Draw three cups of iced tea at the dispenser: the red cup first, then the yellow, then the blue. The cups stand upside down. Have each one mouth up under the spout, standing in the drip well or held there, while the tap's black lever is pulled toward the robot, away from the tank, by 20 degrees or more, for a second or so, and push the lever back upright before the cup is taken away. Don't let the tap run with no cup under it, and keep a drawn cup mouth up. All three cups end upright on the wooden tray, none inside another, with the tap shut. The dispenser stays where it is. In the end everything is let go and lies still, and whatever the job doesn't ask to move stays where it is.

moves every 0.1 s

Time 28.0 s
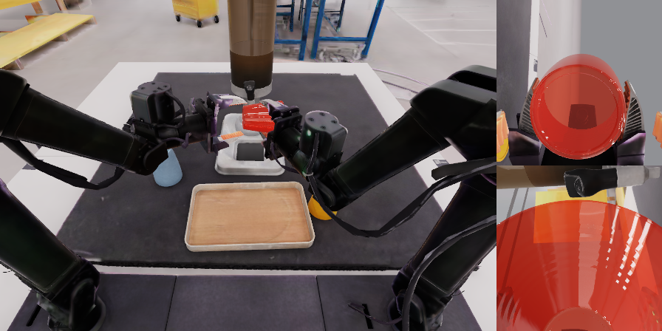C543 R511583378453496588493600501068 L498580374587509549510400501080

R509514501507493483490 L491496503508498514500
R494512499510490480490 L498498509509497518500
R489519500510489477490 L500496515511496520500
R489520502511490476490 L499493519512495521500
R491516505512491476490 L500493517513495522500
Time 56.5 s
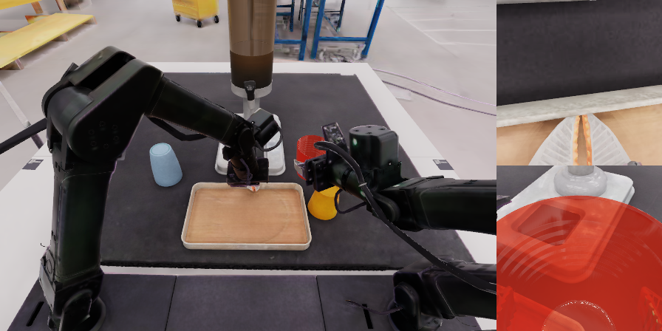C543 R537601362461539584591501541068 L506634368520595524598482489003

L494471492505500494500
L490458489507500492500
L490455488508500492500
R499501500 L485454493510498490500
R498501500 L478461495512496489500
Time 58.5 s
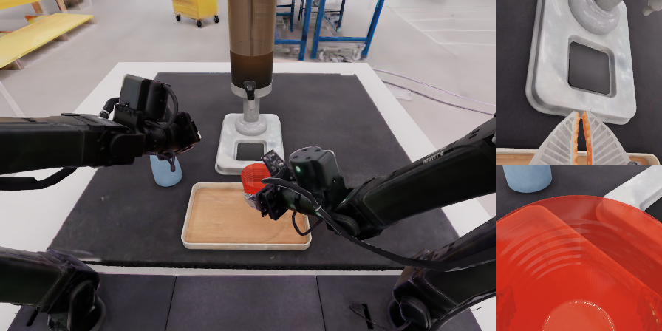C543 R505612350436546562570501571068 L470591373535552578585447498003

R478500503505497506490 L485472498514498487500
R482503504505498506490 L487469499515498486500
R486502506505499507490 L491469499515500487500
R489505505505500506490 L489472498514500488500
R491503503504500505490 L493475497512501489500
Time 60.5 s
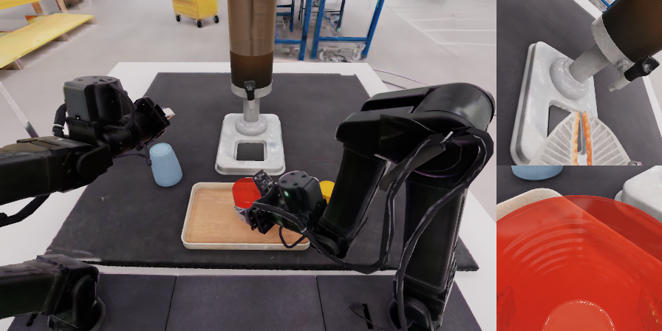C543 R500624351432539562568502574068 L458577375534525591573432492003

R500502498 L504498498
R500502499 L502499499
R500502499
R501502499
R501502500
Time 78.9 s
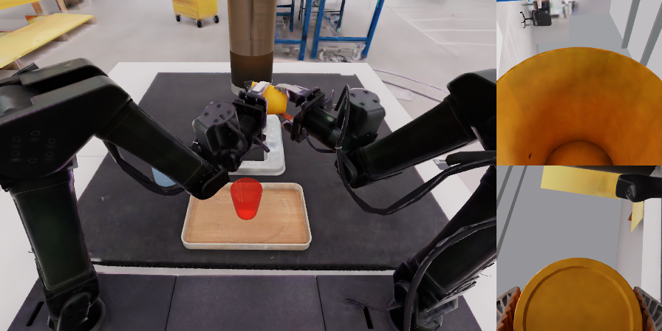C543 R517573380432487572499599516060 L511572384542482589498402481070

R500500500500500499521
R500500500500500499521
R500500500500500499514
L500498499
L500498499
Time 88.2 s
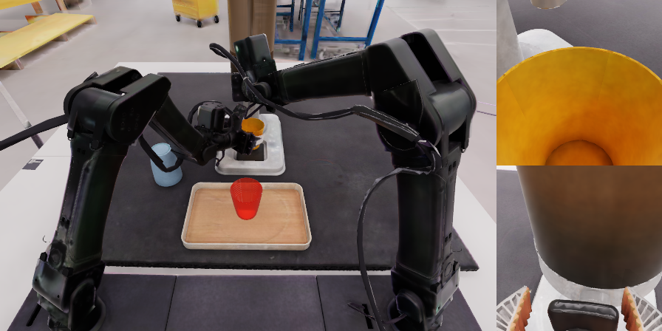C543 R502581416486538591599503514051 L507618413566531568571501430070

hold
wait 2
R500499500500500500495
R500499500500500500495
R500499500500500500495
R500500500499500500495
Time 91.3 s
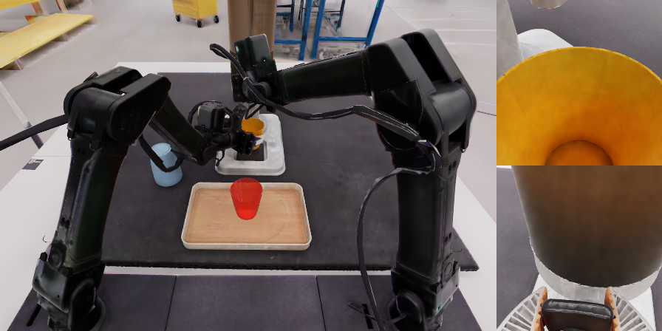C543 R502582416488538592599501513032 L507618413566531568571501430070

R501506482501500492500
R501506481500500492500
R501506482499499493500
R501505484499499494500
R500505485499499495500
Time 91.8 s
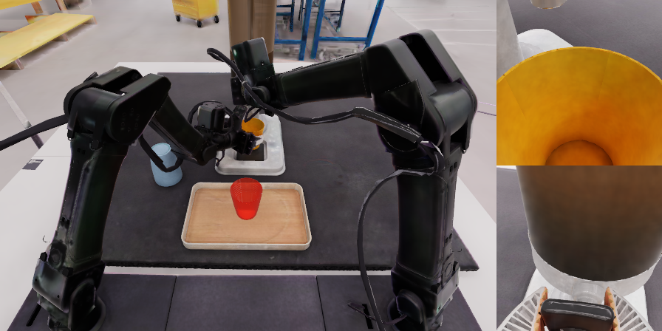C543 R502582414490537592599498512032 L507618413566531568571501430070

R500505485499499495500
R500505485499499495500
R501505485499499495500
R500504489499499496500
R500501494
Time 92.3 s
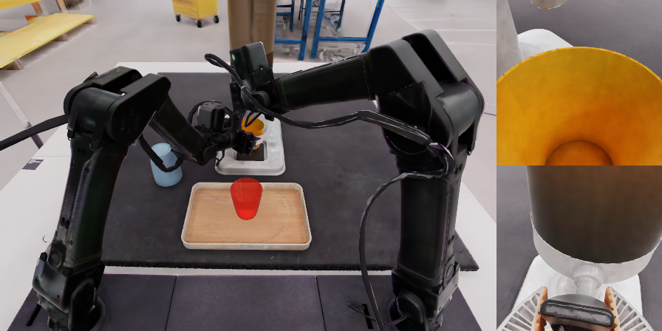C543 R502583411491538592599494513032 L507618413566531568571501430070

R500499497
R500500498
hold
hold
hold
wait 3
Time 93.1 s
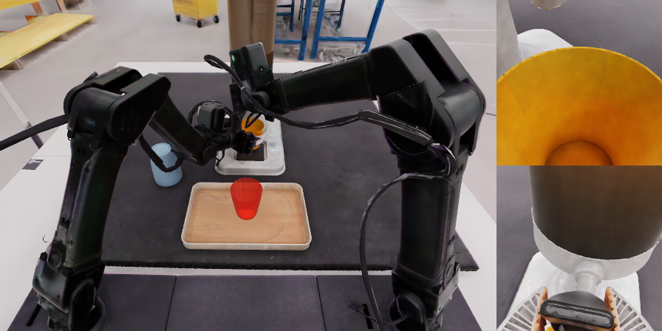C543 R502584411491539592599492513032 L507618413566531568571501430070

R500498501
R500498501
R500496505500500503500
R500494508499500505500
R500493512499500507500
R501492515499500508500
R500491517500500509500
R498491519501500510500
R498491521502500511500
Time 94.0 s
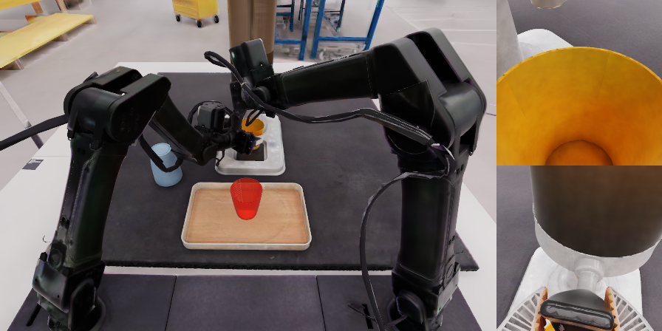C543 R502584411490542590599493515032 L507618413566531568571501430070

R498491524502501512500
R497490525503501513500
R498491525504501512500
R498491523505501510500
R498492522505501509500
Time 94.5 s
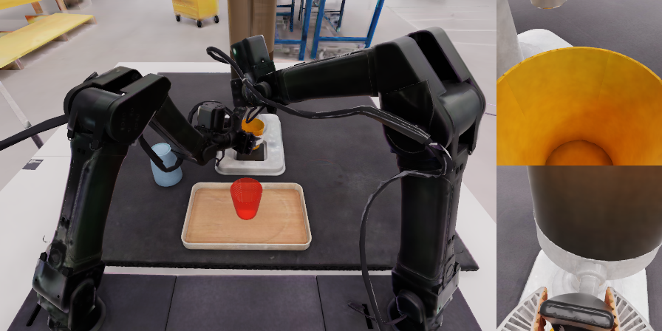C543 R502583411488543589599497515032 L507618413566531568571501430070

R498492522505501509500
R498492522505501509500
R498492522505501509500
R498493519505501507500
R498495513505501504500
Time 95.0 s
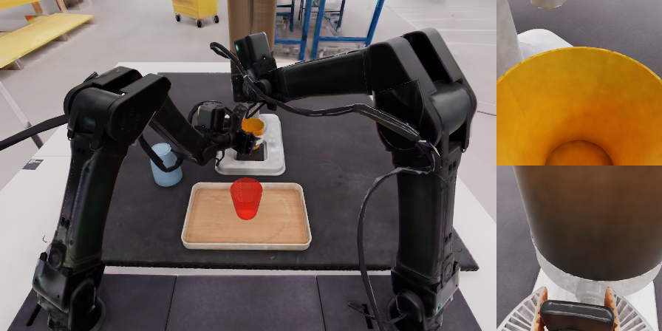C543 R502583416486541590599503514032 L507618413566531568571501430070

R498496507504501502500
R498496503
R499496503
R499496503
R499496503502500501535
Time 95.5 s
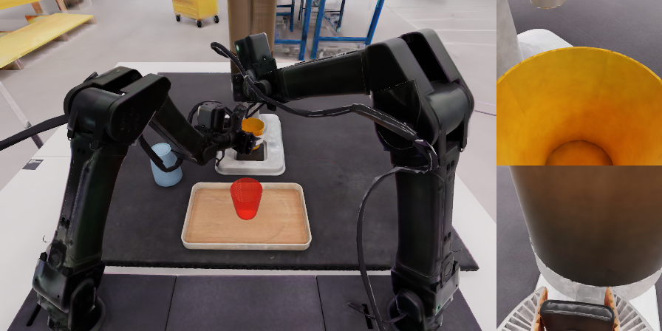C543 R502582416486540590599504514040 L507618413566531568571501430070

R499496503502500501535
R500497501502501500518
R501498500
hold
R501501498
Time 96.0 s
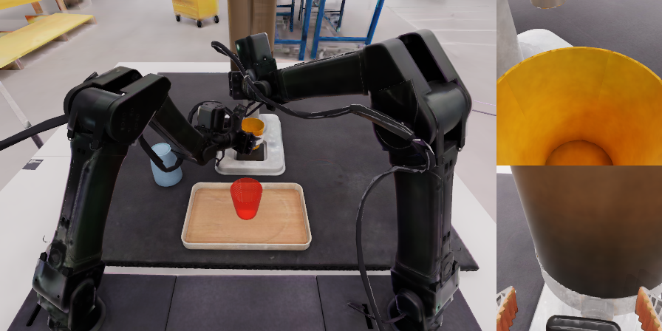C543 R501581417484538591599506514066 L507618413566531568571501430070

R502500496 L500498493
R502498493 L500497486
R504491481 L499494472
R507483469 L498487462
R510483469 L502476468503500498490
R513475463500501502500 L503467468503501497490
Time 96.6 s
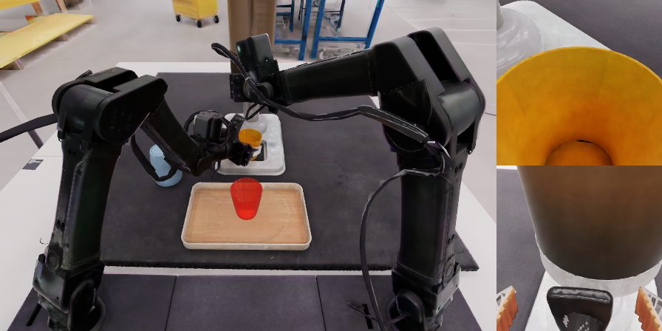C543 R502580413484538591599506514066 L505621403566536566571500429070

R517475461500502504500 L500460468504501497490
R518483464498502503500 L497461471504501497490
R520489466498502506500 L494464466503506498490
R523496468498502508500 L489467465502510498490
R525501468497502509500 L485472463501512499490
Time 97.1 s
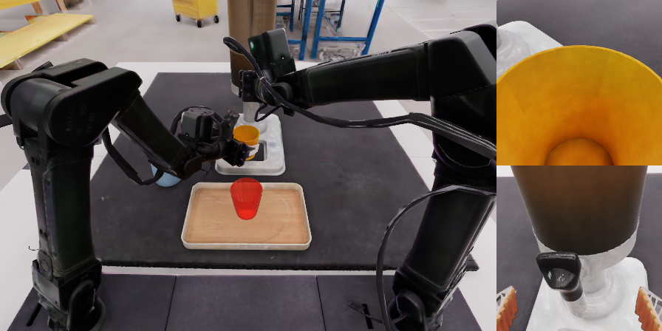C543 R508576404484538591599511513066 L502612394568532566569501428070

R525496471499501512500 L482473461501515500490
R524490472501501515500 L479476460501517501490
R525489475502501515500 L482483460500517501490
R525489475502500516500 L482491456499518501490
R524490474502500517500 L482499452499520502490
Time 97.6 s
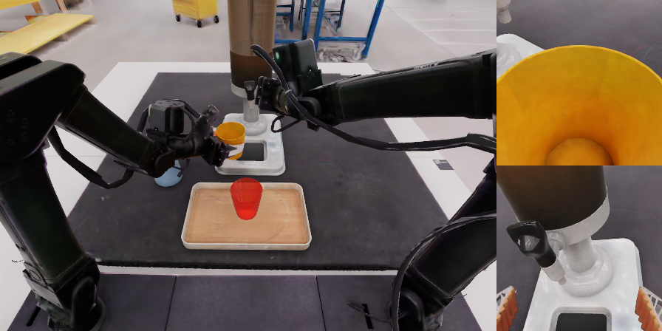C543 R517577395482537591597524509066 L494603384577530557559502419070

R522492475502500515500 L483503454498518502490
R521491475502500516500 L483507454499519501490
R521492475502499516500 L484510453500520501490
R521494475501499515500 L484513454499519501490
R524494472501499516500 L485518454499518500490
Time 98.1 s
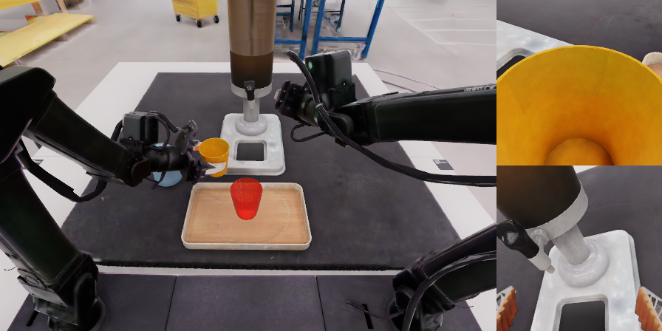C543 R528577386478533592591542506066 L483607371585532541543501410070

R526495469501499518500 L487521455500518500490
R520497474501499514500 L492517463500515499490
R518497475501499514500 L496520470500513499490
R515498477501498514500 L500524476499510499490
R518501475501498513500 L500528477498508500490
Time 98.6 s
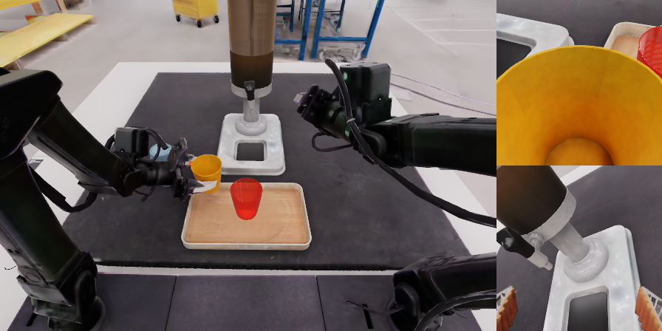C543 R537576379476529593583556504066 L480615363589533531533501406070

R512499481501498510500 L500518482499506499490
R507498483501497509500 L501511486501505498490
R506500484501497508500 L501509489501505498490
R508502483500498507500 L501512488500504499490
R507501483500498507500 L501511488500504499490
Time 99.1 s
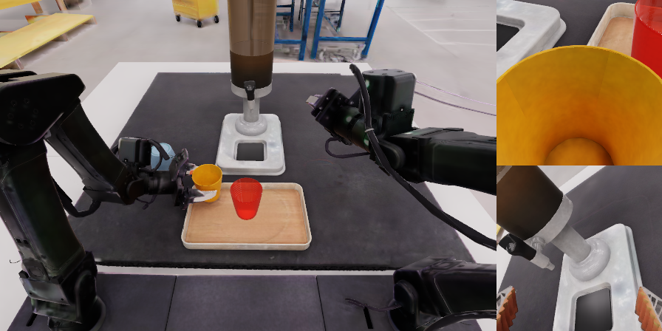C543 R542576375473525593577564504066 L479621362590533530531502405070

R506501485501498506500 L501509488500504498490
R506504485500498505500 L501508488500504498490
R506506485499498505500 L501509487499503499490
R506504486500498505500 L501508487499503499490
R504504487500498504500 L501506487499503499490
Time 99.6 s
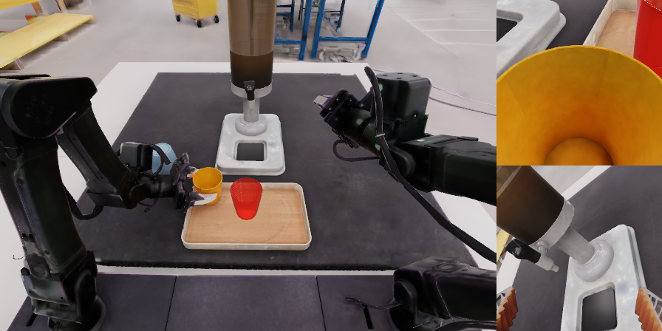C543 R544575373473523593573568504066 L479623362590532530531502405070

R501505489499498502500 L501504488499503499490
R499504491 L501504487498503499490
R499504491 L501504487497503499490
R499505491 L501504486497503499490
R499505491 L501504486497503499490
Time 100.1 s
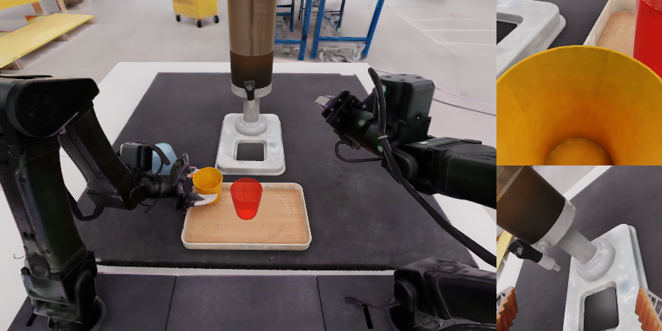C543 R545575371472522593572570505066 L480623361590531530530504405070

R499505492 L501504488497503499490
R499506495 L501504491497502500490
R500506497 L500504493497501500490
R500506498 L500504495497501501490
R500504499 L500504496497500501490
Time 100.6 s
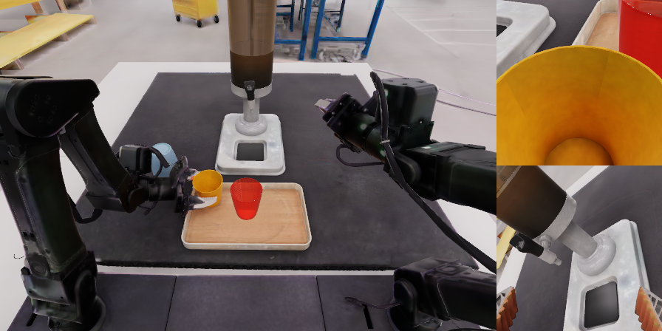C543 R544576370470523593571570506066 L480623359591530528528504404070

R500502500 L500504497497500501490
L499503498
L499503498
L499503498
L499503498
L499503498497499501521
L499503499497499501521
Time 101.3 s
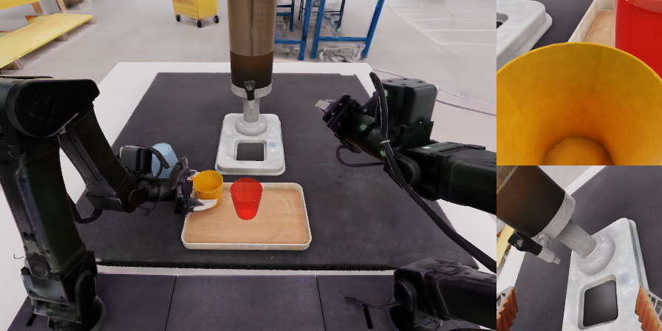C543 R544576370470523593572570505066 L480625358591532526527500404083

L499502500499499500513
L500495506504499500500
L501493508505499500500
L501494508505499500500
L500493508505499499500
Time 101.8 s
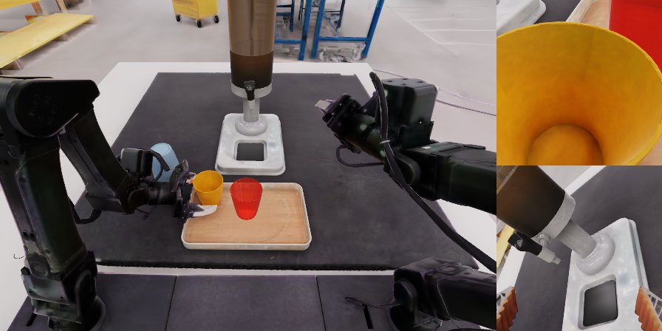C543 R544576370470523593572570505066 L479626357591534525528497404089

L500493507505499499500
L495491504505498499500
L488490501504496500500
L480488497503492500500
L474485494503490500500
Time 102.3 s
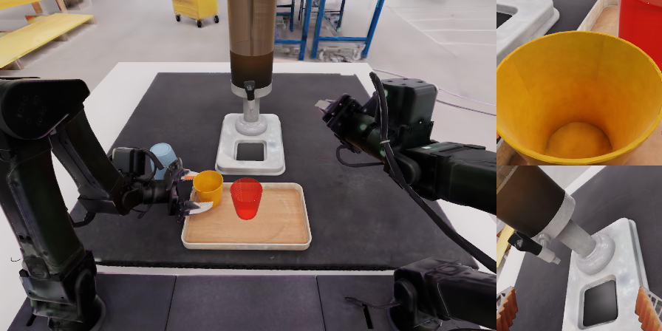C543 R544576370470523593572570505066 L476623358589532532533502406089

L472486491501489501500
L471488489499488502500
L467491485495485503500
L463496480491482505500
L473502482490486504500
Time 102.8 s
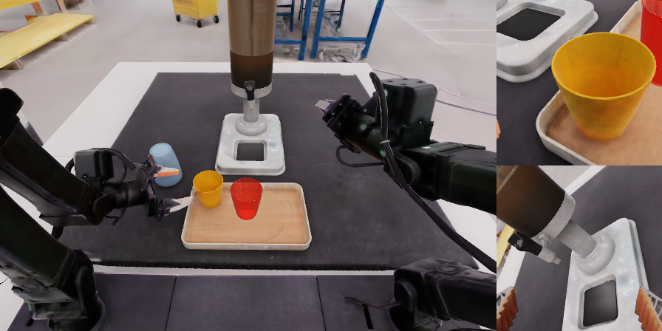C543 R544576370470523593572570505066 L462615355580532550551508414089

L473504485487485504500
L470507487484483504500
L464502496484479505500
L464499504483478505500
L470499516482480504500
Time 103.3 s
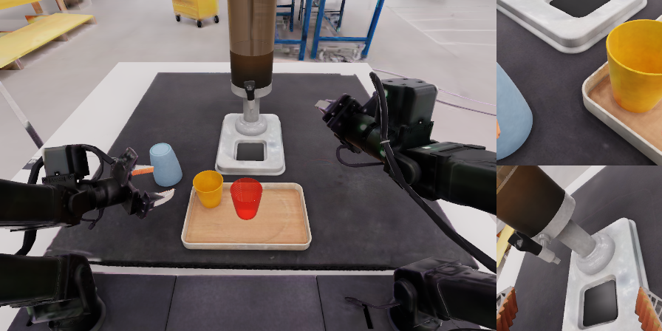C543 R544576370470523593572570505066 L450611356564541564569506428089

L473494526484481503500
L476492528487482503500
L484499518489487501500
L486501514490489501500
L489501514491490500500
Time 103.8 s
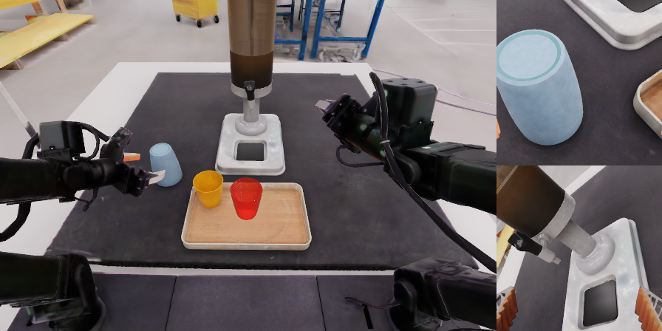C543 R544576370470523593572570505066 L442608365550550570580503441089

L490496516493491500500
L492494516494492500500
L494496513495494500500
L496497511495495500500
L497498509495495500500
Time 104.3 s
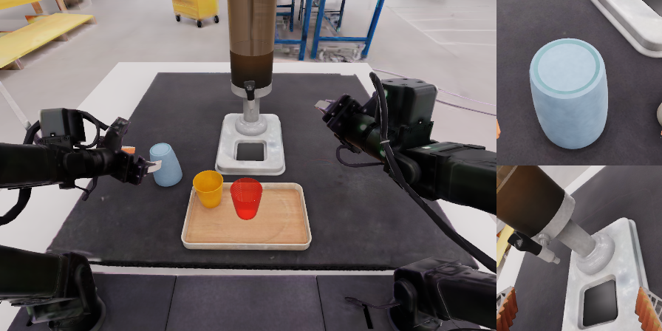C543 R544576370470523593572570505066 L439606370544553573585502448089

L497497509496496500500
L497496510496496500500
L497497509496496500500
L498498507497497500500
L500499504497498500500
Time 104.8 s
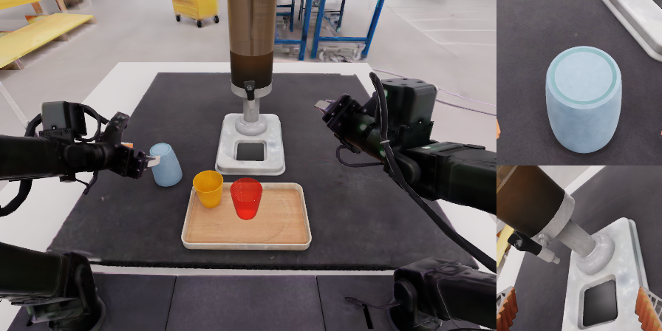C543 R544576370470524593572570505066 L438605373540555573587502451089

L501500503497499499500
L501499503
L502499503
L502498503
L502499502
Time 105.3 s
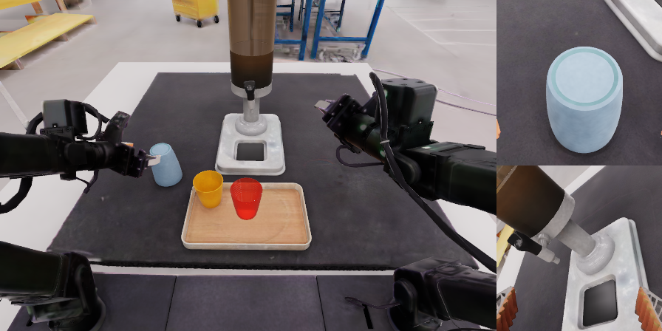C543 R544576370470524593572570505066 L438605373540556573587501451089

L501500501
hold
hold
hold
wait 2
L505508510
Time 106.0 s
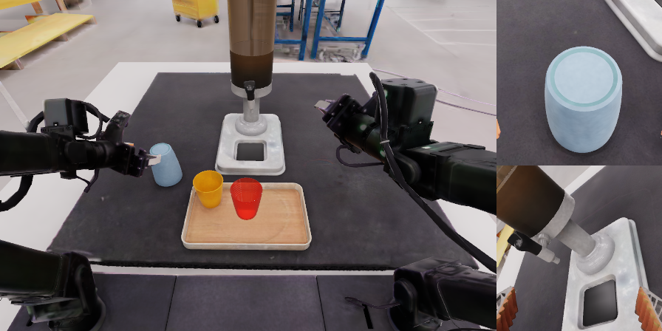C543 R544576370470524593572570505066 L438605374540557572587499452089

L509515517
L511517522
L505506519505499501500
L502497520508498501500
L501495521508498501500
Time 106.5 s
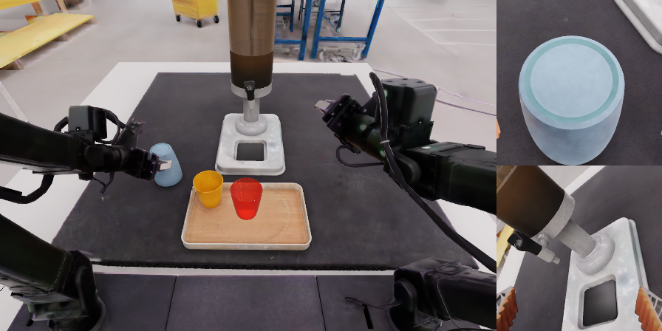C543 R544576370470524593572570505066 L442613378541560569587497451089

L503499519507499501500
L503500517506499500500
L502498515506499500500
L501496514506499500500
L501496514506500500500
